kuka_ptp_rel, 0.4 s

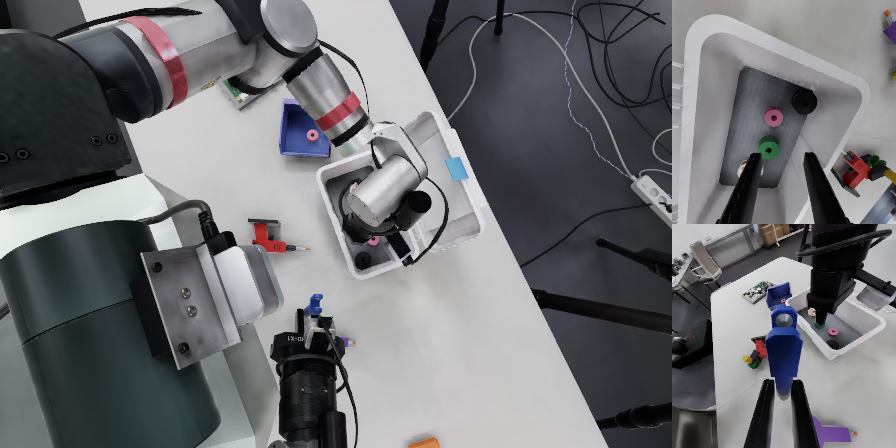R joints 17 -53 36 -135 -49 26 -119, 111 -57 198, 28 77 -57, 83 -49 -26, 16. L joints -72 35 -81 -84 69 63 97, 288 66 94, -12 -8 -99, -96 -26 14, 44. Camera 182 -23 918, 6 14 -99, 91 -40 0

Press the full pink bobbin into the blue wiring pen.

R: GRIP(0.0)
L: PTP_REL {A1 -4.79, A2 -7.81, A3 -8.97, A4 6.63, A5 -4.52, A6 -3.75, A7 7.13}
L: GRIP(44.5)
